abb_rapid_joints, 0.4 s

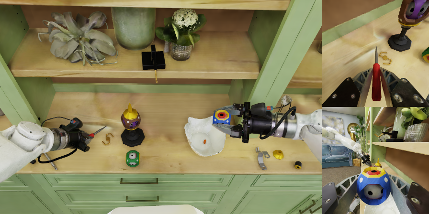R joints -3 -19 -18 -71 87 -19 73, 487 -211 270, 27 95 -16, 96 -27 3, 54. L joints -3 -27 31 -85 -74 16 -18, 562 253 61, 54 -40 -74, -66 -75 -7, 16. Camera 2 2 909, 65 -4 -76, -3 -100 2
T_ROB_R: MoveAbsJ [-3.2,-18.7,-17.6,-71.0,86.6,-19.0,72.7], vmax, fine, tool0;
T_ROB_R: g_MoveTo 53.9;
T_ROB_L: MoveAbsJ [-3.1,-26.6,31.2,-85.1,-74.5,16.4,-17.8], vmax, fine, tool0;
T_ROB_L: g_MoveTo 15.7;

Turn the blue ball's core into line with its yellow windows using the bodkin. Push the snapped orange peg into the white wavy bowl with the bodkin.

T_ROB_R: g_MoveTo 48.2;
T_ROB_L: MoveAbsJ [5.0,-28.1,26.6,-74.5,-78.1,9.8,-20.0], vmax, fine, tool0;
T_ROB_L: g_MoveTo 0.0;
